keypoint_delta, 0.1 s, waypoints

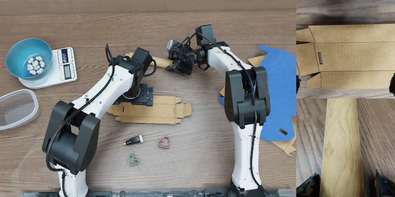R 77 881 485, -72 68 16, 24 2 97, 53. L -64 833 303, -1 100 -2, 100 0 -5, 90. Camera 900, -1 93 36, 100 1 0

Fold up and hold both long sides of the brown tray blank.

R503472501498500491499501501 L500500500505499498496500499
